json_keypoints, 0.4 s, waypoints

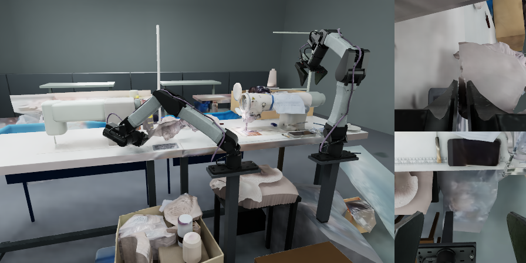R 282 -295 324, 54 -4 -84, 0 -100 5, 86. L 392 570 51, 87 -47 -14, -4 -35 94, 9. Camera -827 626 438, 92 -25 -29, -26 -97 0
{"right": {"points": [216.6, -289.8, 424.4, 281.8, -241.9, 321.2, 281.4, -347.6, 326.1]}, "left": {"points": [287.6, 626.3, 67.5, 391.9, 565.4, 64.5, 393.0, 575.4, 37.5]}}

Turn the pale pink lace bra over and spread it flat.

{"right": {"points": [216.4, -292.9, 422.3, 273.7, -240.1, 316.6, 276.1, -346.7, 318.5]}, "left": {"points": [288.7, 623.8, 65.2, 392.6, 563.5, 56.4, 392.9, 570.2, 37.5]}}
